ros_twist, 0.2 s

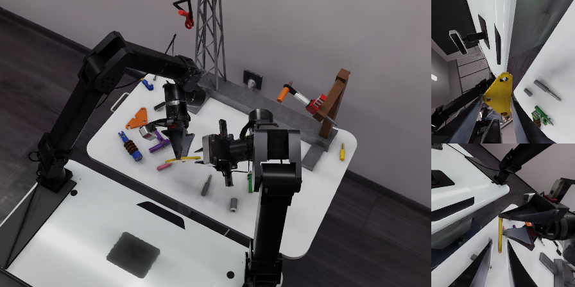R 206 -25 157, -33 84 -44, 74 52 43, 22. L 191 23 148, -74 -52 -43, 48 5 -88, 48. Camera -399 -397 1233, 51 27 -82, 48 -88 0

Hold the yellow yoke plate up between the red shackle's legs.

right_twist: {linear: {x: -0.004, y: 0.026, z: -0.017}, angular: {x: 0.02, y: -0.04, z: -0.04}}
right_gripper: {position: 0.022}
left_twist: {linear: {x: 0.000, y: 0.000, z: 0.000}, angular: {x: 0.00, y: 0.00, z: 0.00}}
left_gripper: {position: 0.005}
